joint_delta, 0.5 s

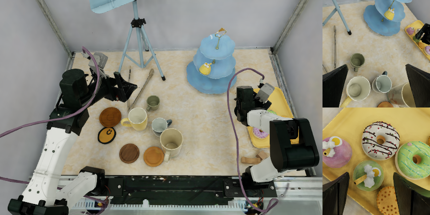R joints 5 87 36 5 43 32, 349 -378 50, 56 -64 -53, -73 -68 3, 65. L joints -12 54 63 -25 28 -14, 290 165 325, 75 -62 -25, -52 -77 37, 89. Camera -160 12 950, 49 4 -87, 1 -100 -4

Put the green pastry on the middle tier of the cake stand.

R501527480564498497501
